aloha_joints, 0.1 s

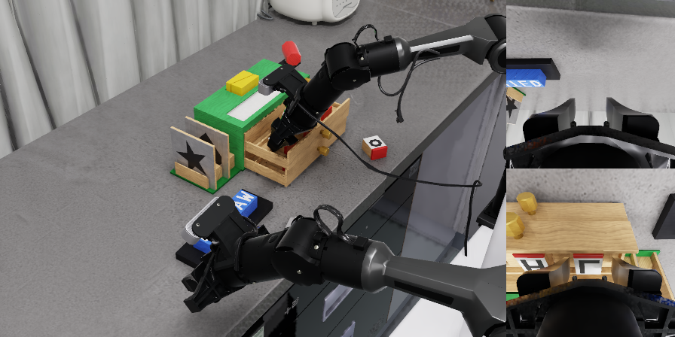R joints 42 107 -88 -21 52 47, 389 -49 83, 51 3 -86, -6 100 0, 53. L joints 9 49 -31 -6 29 8, 256 325 117, 74 6 -67, -8 100 0, 40. Camera -188 752 806, 49 -60 -63, -78 -63 0
[0.152, 0.856, -0.542, -0.111, 0.504, 0.139, 0.45, 0.730, 1.863, -1.528, -0.366, 0.901, 0.812, 0.60]

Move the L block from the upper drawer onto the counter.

[0.152, 0.856, -0.542, -0.111, 0.504, 0.139, 0.46, 0.723, 1.868, -1.523, -0.361, 0.892, 0.813, 0.60]
